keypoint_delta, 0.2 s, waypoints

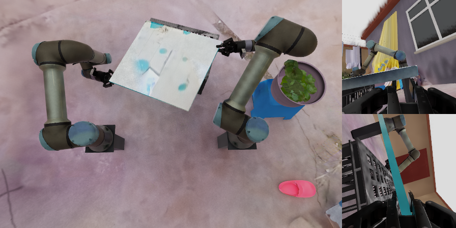R 306 1074 733, -100 1 -7, -3 -95 31, 26. L -381 1160 539, 86 -33 -38, -34 18 -92, 29. Camera 1465, 0 97 25, 100 0 0

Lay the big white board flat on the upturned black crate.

R506498516498476509500525493 L506497513498501496501499504
